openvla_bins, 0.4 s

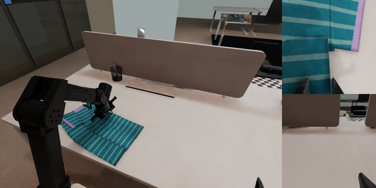R 376 256 385, 31 -55 78, 95 20 -24, 87. L -198 103 806, -9 36 93, 67 -67 33, 27. Camera 603, 0 -80 -60

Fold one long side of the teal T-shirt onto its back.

128 128 128 128 128 128 255 128 128 128 127 127 129 81
